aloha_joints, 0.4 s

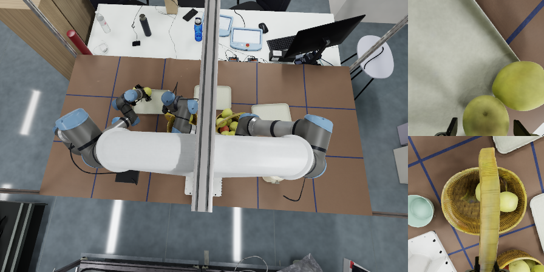R joints 20 -10 79 -131 102 3, 326 132 263, -6 -25 -97, 93 -36 4, 21. L joints -50 -102 -77 -148 -98 -190, 639 494 49, 55 -6 -83, 66 64 39, 87. Camera -171 -12 1587, 29 2 -96, 5 -100 0
[-0.879, -1.787, -1.347, -2.578, -1.715, -3.310, 0.99, 0.355, -0.171, 1.373, -2.279, 1.789, 0.052, 0.24]

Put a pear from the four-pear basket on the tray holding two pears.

[-0.893, -1.717, -1.480, -2.511, -1.728, -3.301, 1.00, 0.355, -0.171, 1.373, -2.279, 1.789, 0.052, 0.00]
